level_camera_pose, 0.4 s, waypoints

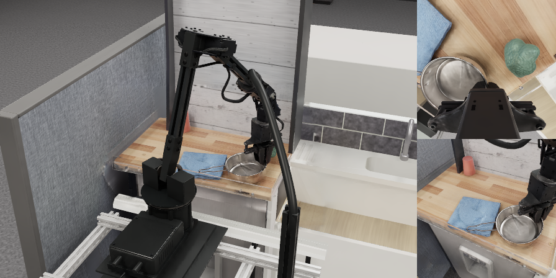R 126 644 1092, 0 100 0, 88 -1 47, 5. Camera 678, 0 48 88, 100 0 0
R532661523500600500588499547005

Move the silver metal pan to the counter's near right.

R531663522499600500588500547031
